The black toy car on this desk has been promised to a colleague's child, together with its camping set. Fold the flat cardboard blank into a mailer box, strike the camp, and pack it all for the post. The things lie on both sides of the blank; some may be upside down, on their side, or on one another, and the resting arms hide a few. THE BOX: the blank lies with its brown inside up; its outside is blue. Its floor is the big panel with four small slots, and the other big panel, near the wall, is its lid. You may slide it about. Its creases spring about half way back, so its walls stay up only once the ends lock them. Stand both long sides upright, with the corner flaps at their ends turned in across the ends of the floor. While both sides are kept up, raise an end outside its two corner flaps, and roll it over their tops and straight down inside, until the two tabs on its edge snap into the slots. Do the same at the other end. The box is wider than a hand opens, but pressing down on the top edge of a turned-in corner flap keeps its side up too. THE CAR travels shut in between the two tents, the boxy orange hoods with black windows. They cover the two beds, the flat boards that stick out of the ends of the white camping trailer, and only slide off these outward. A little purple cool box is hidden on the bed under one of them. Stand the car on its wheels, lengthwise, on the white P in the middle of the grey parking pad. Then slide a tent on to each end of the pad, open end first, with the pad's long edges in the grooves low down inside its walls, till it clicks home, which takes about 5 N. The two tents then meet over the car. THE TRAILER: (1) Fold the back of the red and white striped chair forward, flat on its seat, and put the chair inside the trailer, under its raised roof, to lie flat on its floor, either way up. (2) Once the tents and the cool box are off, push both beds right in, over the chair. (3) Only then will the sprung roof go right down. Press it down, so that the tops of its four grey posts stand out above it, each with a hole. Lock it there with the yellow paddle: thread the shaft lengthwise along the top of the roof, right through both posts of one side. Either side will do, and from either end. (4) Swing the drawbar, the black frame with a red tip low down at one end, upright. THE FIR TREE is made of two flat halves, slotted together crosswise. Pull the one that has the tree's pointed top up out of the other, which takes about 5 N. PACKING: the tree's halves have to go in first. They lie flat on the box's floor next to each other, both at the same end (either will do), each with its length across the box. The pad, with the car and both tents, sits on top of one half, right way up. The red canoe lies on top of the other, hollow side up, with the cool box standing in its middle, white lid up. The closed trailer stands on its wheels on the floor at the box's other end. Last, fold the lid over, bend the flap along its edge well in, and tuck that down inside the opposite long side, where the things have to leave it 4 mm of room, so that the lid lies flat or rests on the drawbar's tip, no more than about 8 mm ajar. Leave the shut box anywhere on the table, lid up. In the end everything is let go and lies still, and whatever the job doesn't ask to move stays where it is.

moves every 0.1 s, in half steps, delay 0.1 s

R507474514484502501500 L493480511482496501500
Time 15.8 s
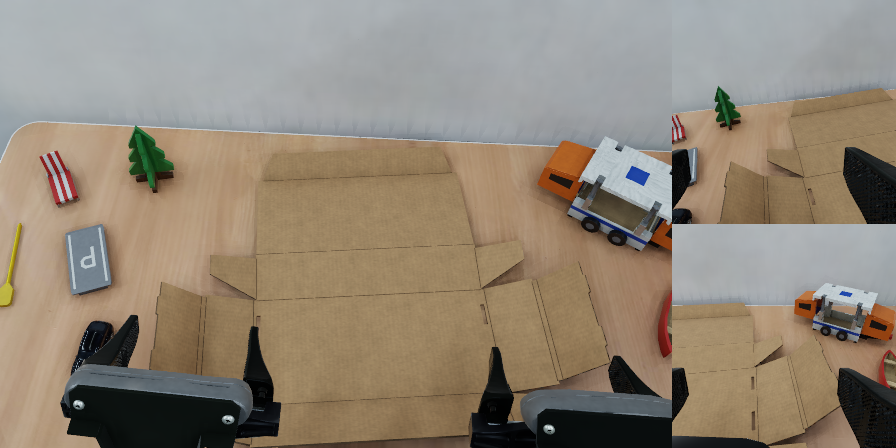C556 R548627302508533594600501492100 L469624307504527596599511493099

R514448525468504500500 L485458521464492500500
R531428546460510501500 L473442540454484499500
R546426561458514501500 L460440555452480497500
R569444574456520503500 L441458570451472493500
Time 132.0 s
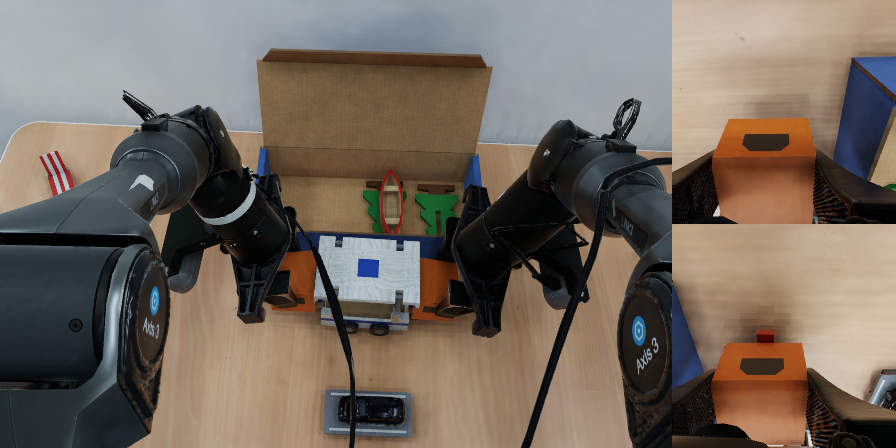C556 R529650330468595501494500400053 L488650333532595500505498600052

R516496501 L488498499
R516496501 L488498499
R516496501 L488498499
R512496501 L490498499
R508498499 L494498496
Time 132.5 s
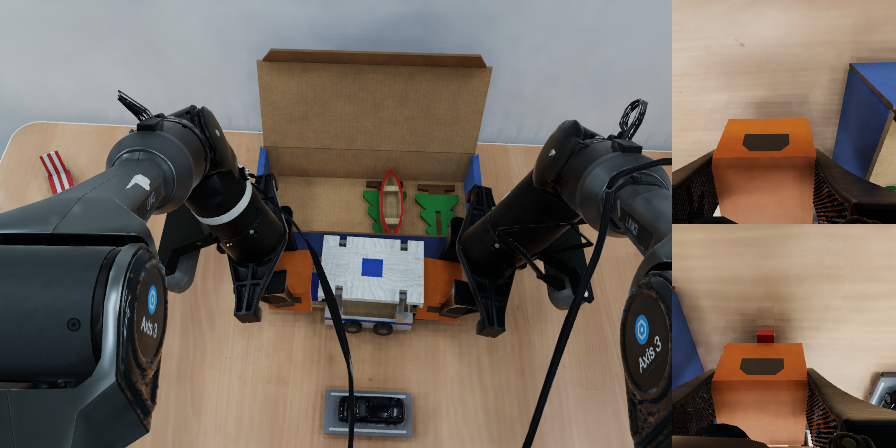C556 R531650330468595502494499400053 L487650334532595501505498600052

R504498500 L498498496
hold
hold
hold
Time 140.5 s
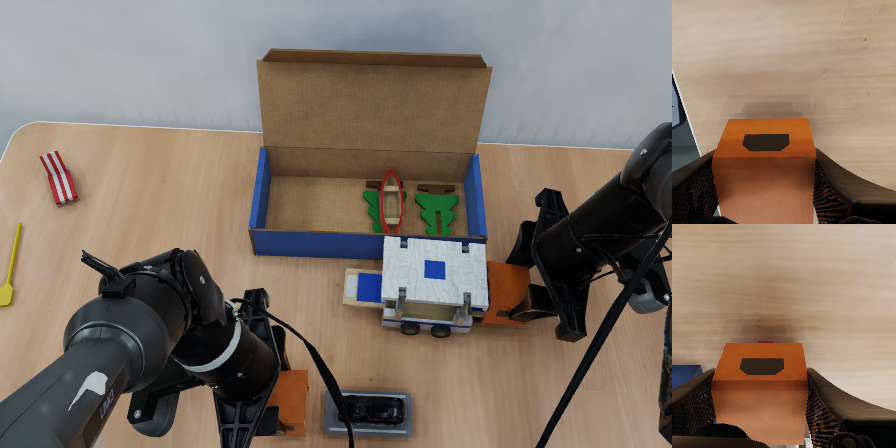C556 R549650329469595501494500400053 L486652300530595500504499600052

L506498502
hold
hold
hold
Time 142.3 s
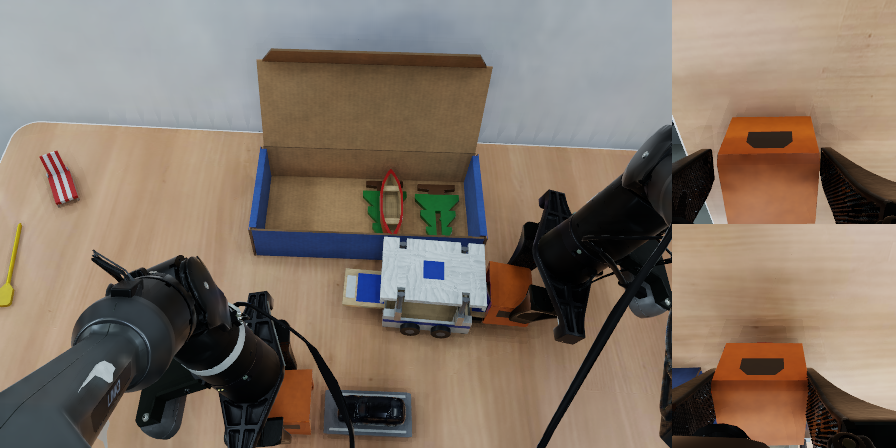C556 R549650329469595502491499400053 L487655301531595501503498600069

hold
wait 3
L490464499
L482428497
L478396501516500501500
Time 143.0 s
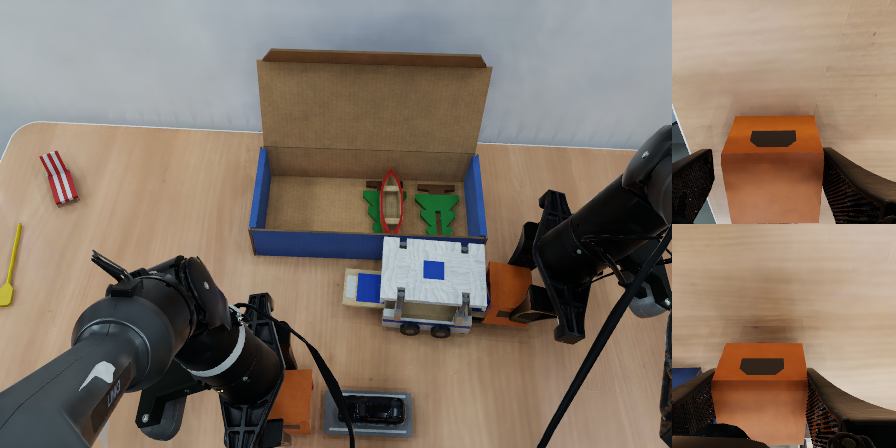C556 R549650329469595502491499400053 L487653300532595500503499600069

L478382503532500504500
L516404525522510505500
L551428547508520503500
L587458572490520507511
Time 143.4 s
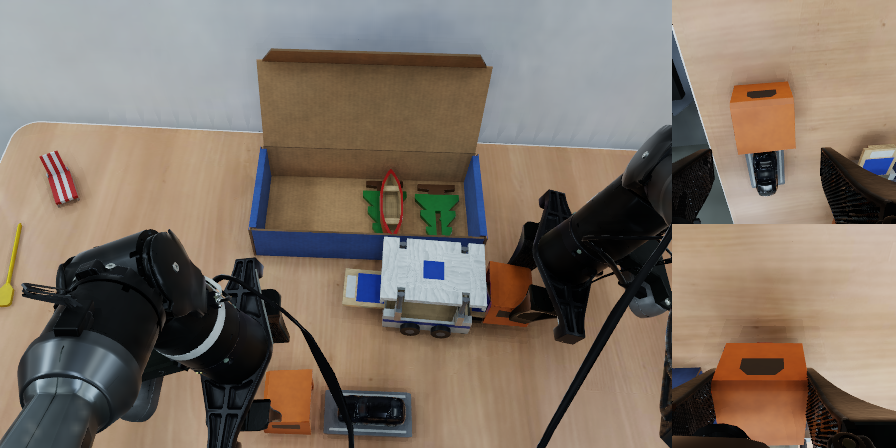C556 R549650329469595502491499400053 L487637303532594510507487599069

L606480585481516509511
L614492593481504511511
L617494594487496511507
L617494596495488508509
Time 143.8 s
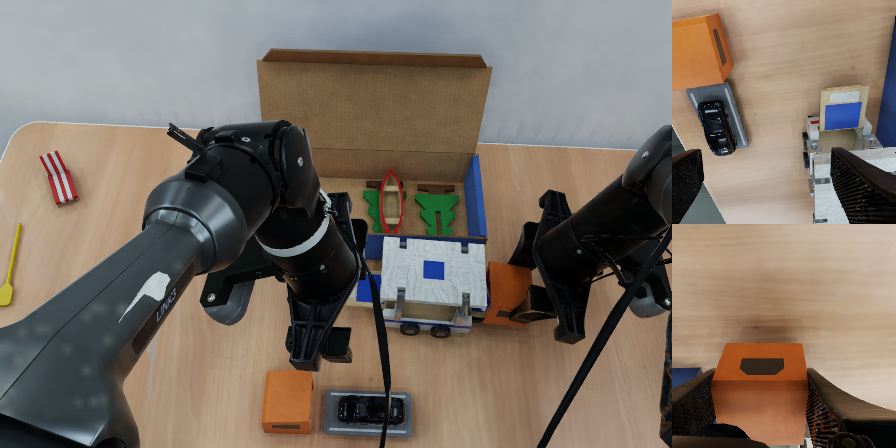C556 R549650329469595502490499400053 L506634317529596499516496599084

L617494596499484508507
L572494563500486506500
L530492532500492504500
L501492508
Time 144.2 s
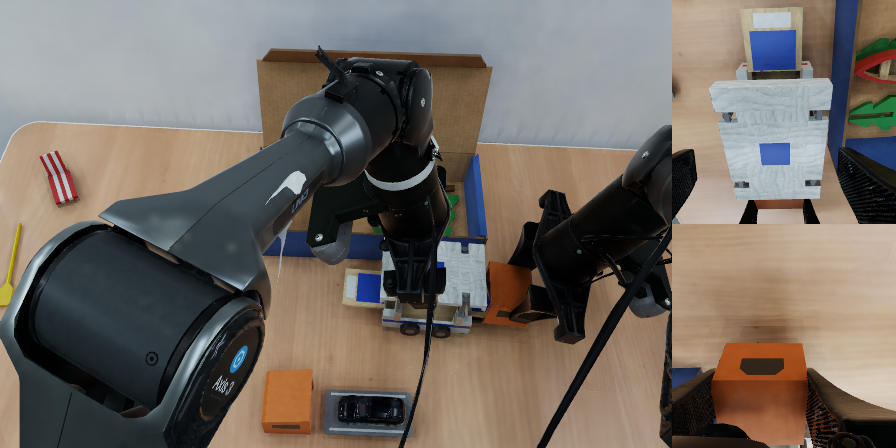C556 R549650329469595502490499400053 L523635331527596498510499599091

L494492504
L492492505
L494492504
L494494504
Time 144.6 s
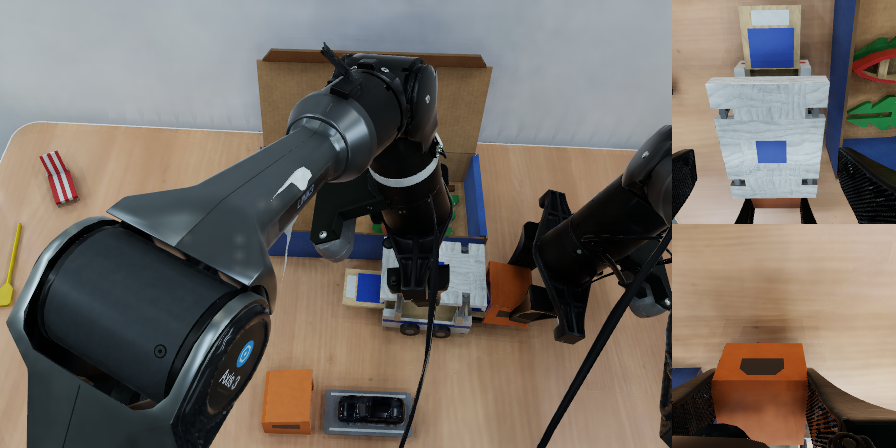C556 R549650329469595502490499400053 L524635331526597498510499600091

L496496502
L498496502
hold
hold
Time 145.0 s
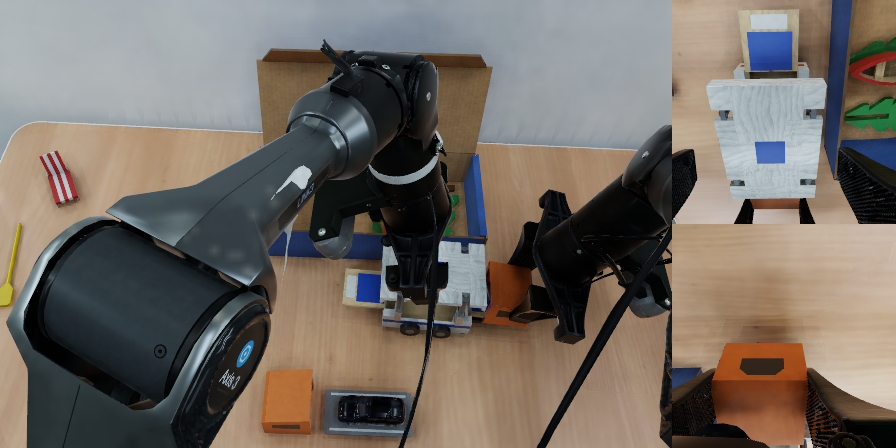C556 R549650329469595502490499400053 L523634331525597498510499600091

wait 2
L502512502
L504522502
L504530502
L504534500
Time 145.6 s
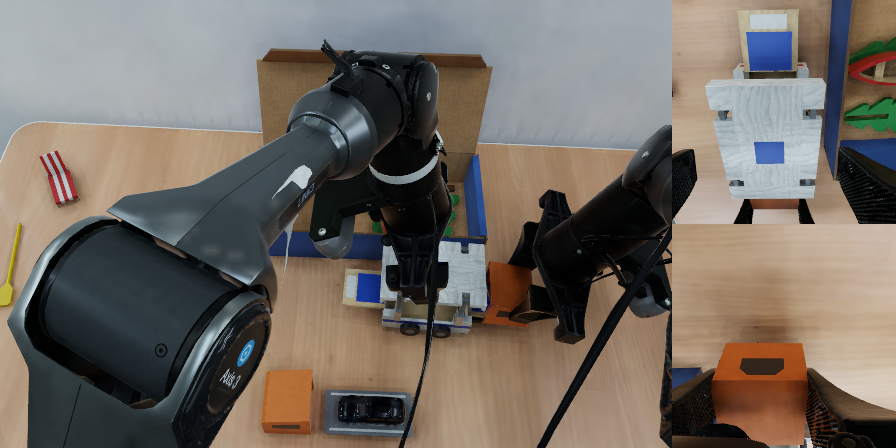C556 R549650329469595502490499400053 L523634331525597498509499600091

L506530500
L506526500
L508526497
L508528495
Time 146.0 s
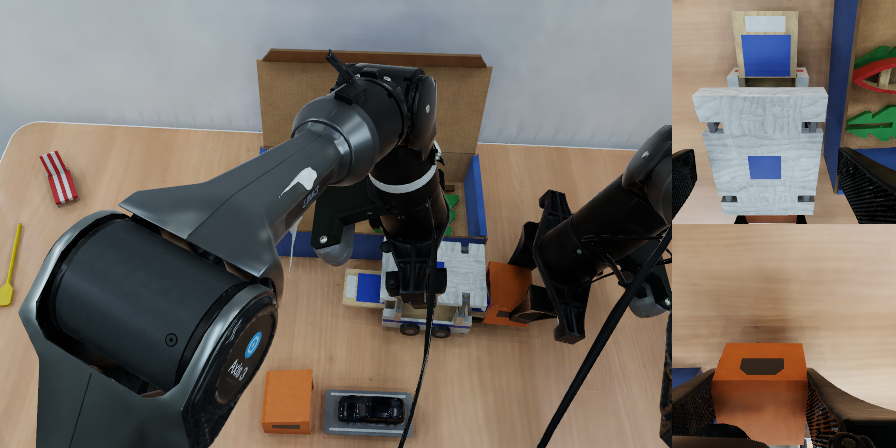C556 R549650329469595502490499400053 L523638332524597499508499600091

L510528495
L508520495
L508514495
L508510495
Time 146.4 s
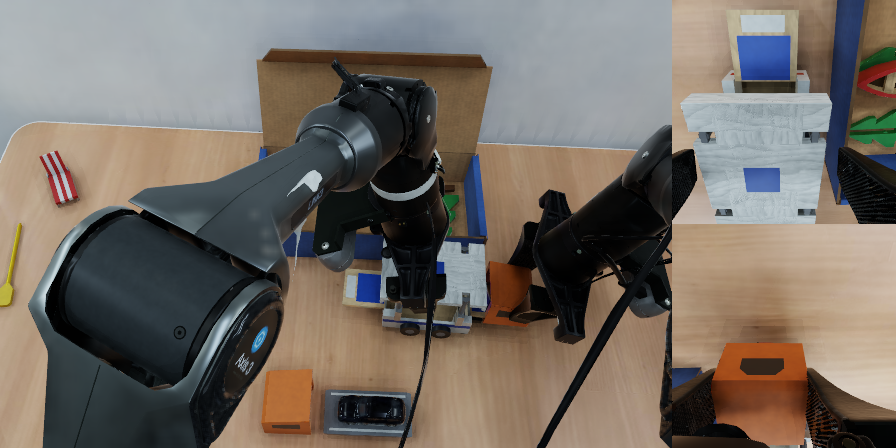C556 R549650329469595502490499400053 L523641332524597499508499600091

L508510493
L508510493500502498460
L506508496500502498460
L504504498500502498460
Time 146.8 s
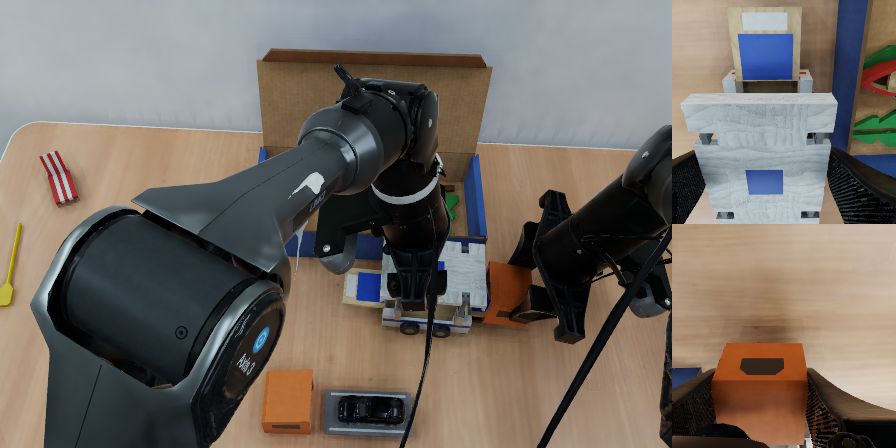C556 R549650329469595502490499400053 L524642332524597499509499600076

L504502498500500498460
L504502500500500498460
L504502500500500498460
hold
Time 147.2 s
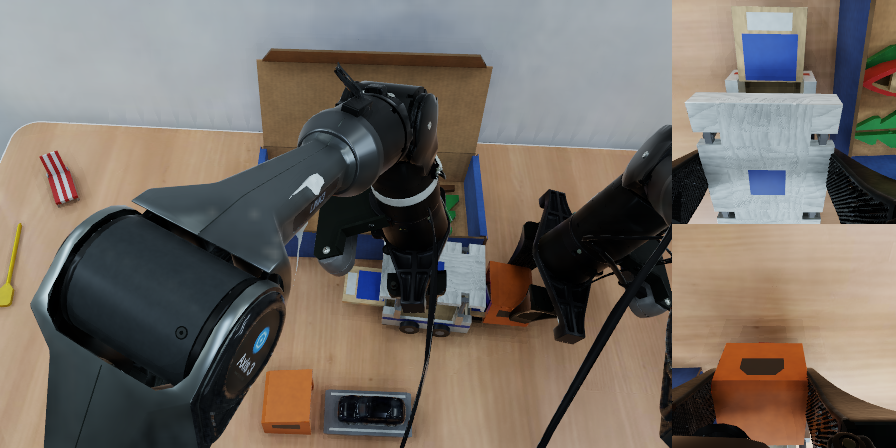C556 R549650329469595502490499400053 L524642332524597499509499600074

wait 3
L496498500
L490498501
L484500501
L480498503
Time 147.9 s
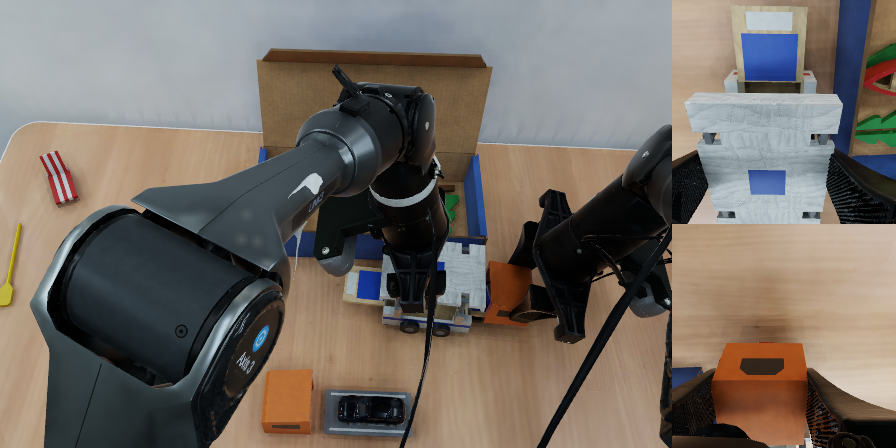C556 R549650329469595502490500400053 L524642332525597499509499600074

L478498501
L474496502
L470496500
L464496502
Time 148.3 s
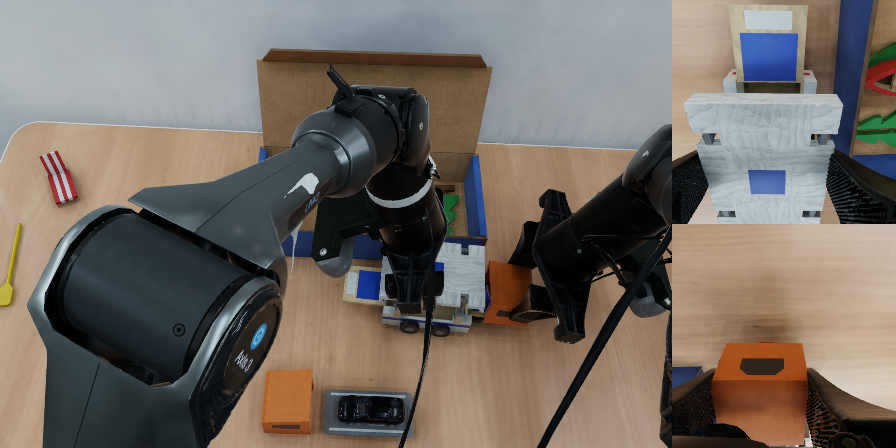C556 R549649329469595502491500400053 L524643332527596499510499600074

L462496503
L458498503500500506490
L458498503500500506490
L460496503500500506490
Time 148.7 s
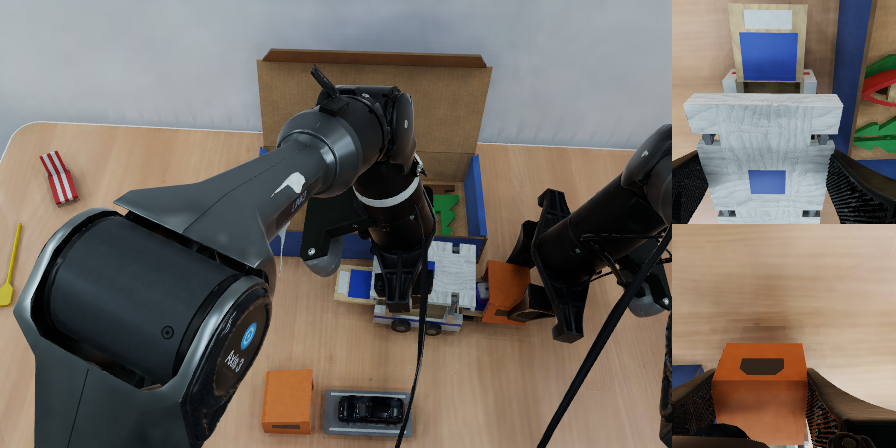C556 R549649329469595503490500400053 L521643332528596499510499600074

L462496501500500506490
L462496501500498506490
L462496501500498506490
L462496501500496506490
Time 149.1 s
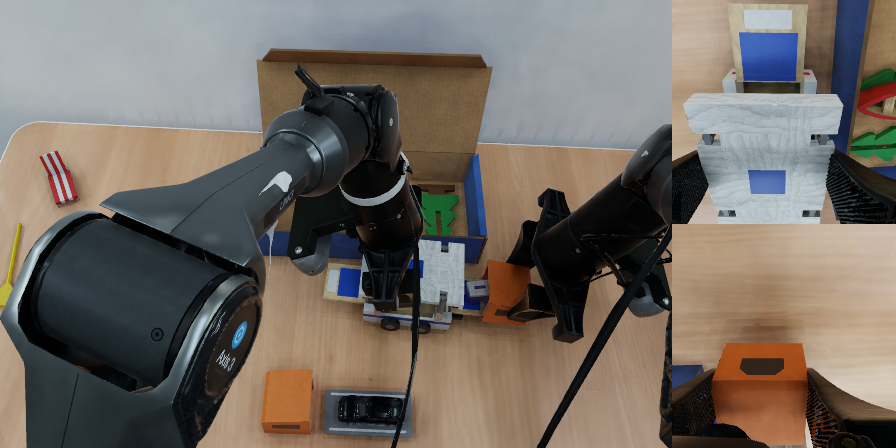C556 R549649329469595503490500400053 L518643333528596499509498600074

L464496500500498506490
L464496498500496506490
L462496497500496506490
L462496497500494506490
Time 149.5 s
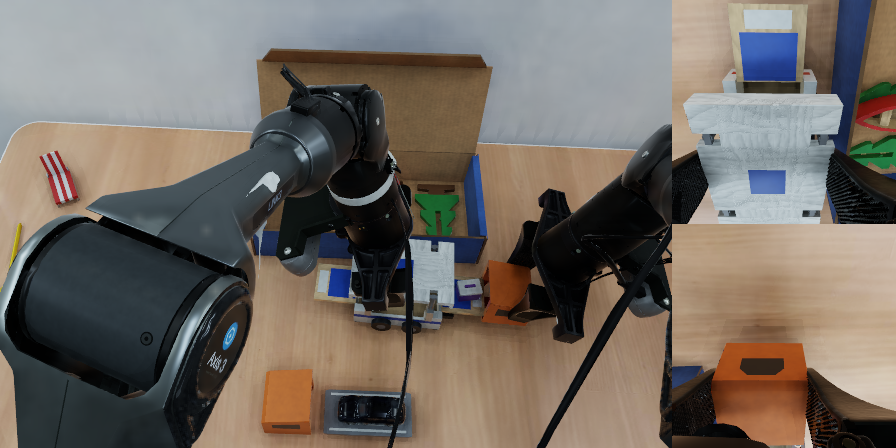C556 R549650329469595503490500400053 L515643333527596499508499600074

L464496496500494506490
L464496496500494506490
L462498497500494506490
L462498497500494506490
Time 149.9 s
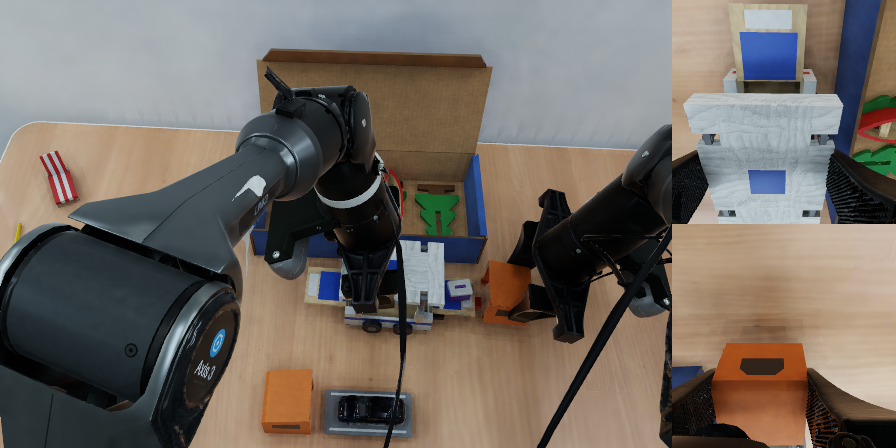C556 R549650329469595503490500400053 L513642332527596500506499600074

L462498497500494506490
L468498496500496506490
L474498498500496506490
L478498497500498506490
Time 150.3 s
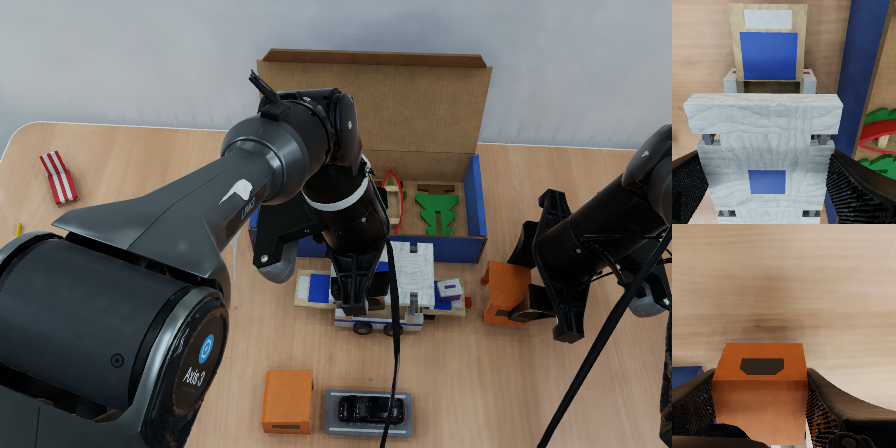C556 R549650329469595503490500400053 L510642332527596500504499600074

L480498499
L480498497
L480498497
L482498499
L486498501
L490500501
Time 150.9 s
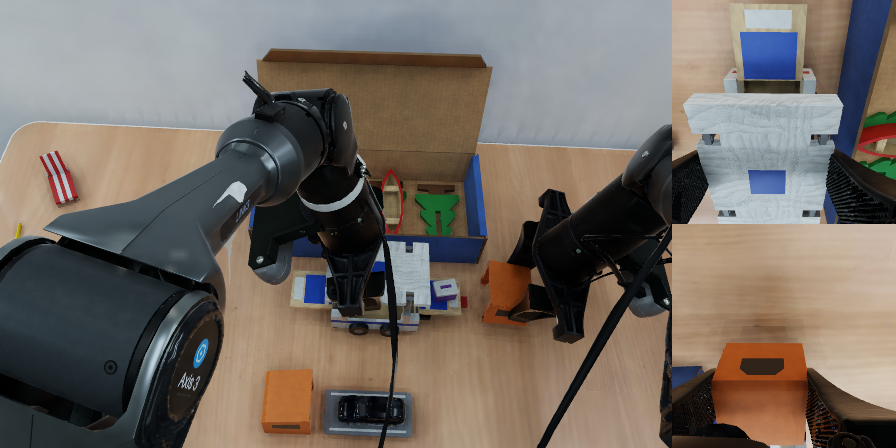C556 R549650329469595503490500400053 L509642331527596501503498600074

L494500500
hold
hold
hold
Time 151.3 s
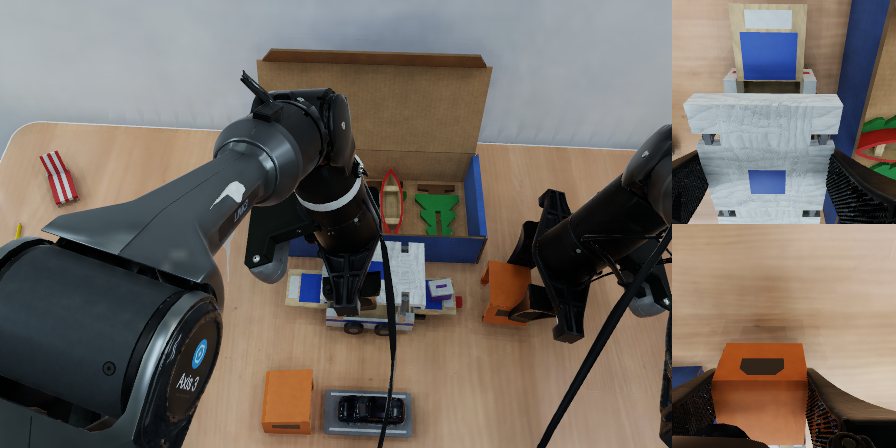C556 R549650329469595503490500400053 L508642332525597501503498600074

hold
hold
L500498500500500500517
L500498500500500500517
L500498500500500500514
